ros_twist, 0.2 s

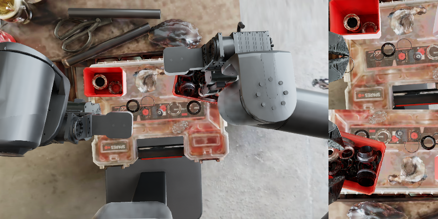R 325 -191 125, -7 10 -99, 100 3 -7, 48. L 232 96 142, 3 -4 -100, -100 6 -3, 2. Camera 260 -83 769, -3 0 -100, -4 -100 0

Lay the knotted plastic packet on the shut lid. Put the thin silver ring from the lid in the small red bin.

right_twist: {linear: {x: -0.048, y: -0.203, z: -0.012}, angular: {x: -0.02, y: 0.06, z: -0.41}}
right_gripper: {position: 0.050}
left_twist: {linear: {x: 0.210, y: -0.095, z: -0.015}, angular: {x: 0.45, y: -0.25, z: 0.17}}
left_gripper: {position: 0.000}
